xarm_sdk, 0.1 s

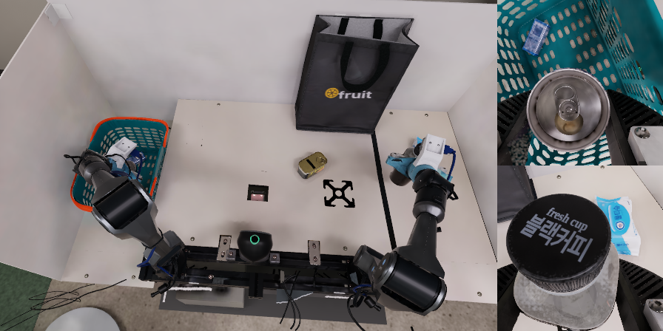R 295 -416 315, 69 -26 -67, -32 -95 3, 67. L 256 472 208, 40 2 -92, -42 -89 -20, 55. Camera -197 44 1093, 50 3 -87, 6 -100 0
right.set_servo_cartesian([294.6, -416.1, 315.2, 177.8, -47.7, -17.3])
right.set_gripper_position(598)
left.set_servo_cartesian([256.4, 471.8, 208.0, -167.4, -20.3, -29.6])
left.set_gripper_position(488)

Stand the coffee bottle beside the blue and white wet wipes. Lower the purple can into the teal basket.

right.set_servo_cartesian([280.0, -470.8, 292.7, 179.4, -50.0, -26.9])
right.set_gripper_position(239)
left.set_servo_cartesian([253.4, 485.1, 169.5, -178.0, -24.9, -18.7])
left.set_gripper_position(126)
